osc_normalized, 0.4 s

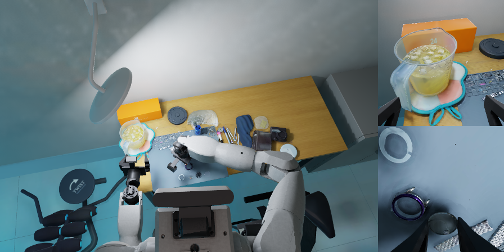R 464 12 34, -2 -1 -100, 64 77 -2, 32. L 459 239 138, 95 -2 -32, -3 -100 -2, 89. Camera 45 14 1327, 43 -3 -90, -6 -100 0

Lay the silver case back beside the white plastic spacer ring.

[-0.308, 0.192, -0.025, -0.008, 0.014, -0.152, 0.35, 0.000, 0.000, 0.000, 0.000, 0.000, 0.000, -0.99]
